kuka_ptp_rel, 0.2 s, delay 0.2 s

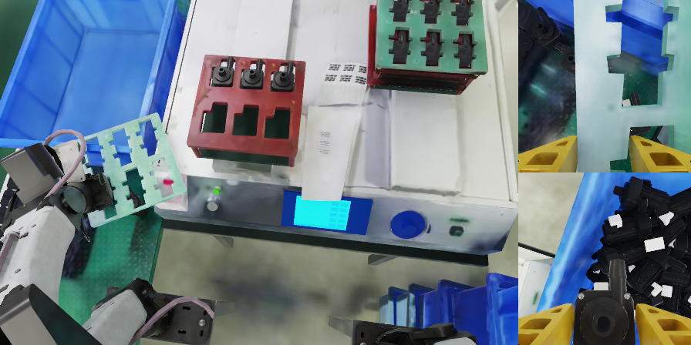R joints -71 74 85 -79 0 1, 92 -484 423, 14 -36 -92, -95 -33 -1, 40. L joints 39 71 29 -18 1 12, 213 406 206, 39 31 -87, 47 -87 -10, 32. Camera 54 6 880, 32 9 -94, 13 -99 -6

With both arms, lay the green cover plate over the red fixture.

R: PTP_REL {A1 -1.45, A2 3.58, A3 -1.76, A4 0.83, A5 0.18, A6 0.40}
R: GRIP(0.0)
L: PTP_REL {A1 -0.22, A2 0.05, A3 0.09, A4 -0.11, A5 -0.33, A6 -0.49}
L: GRIP(0.0)
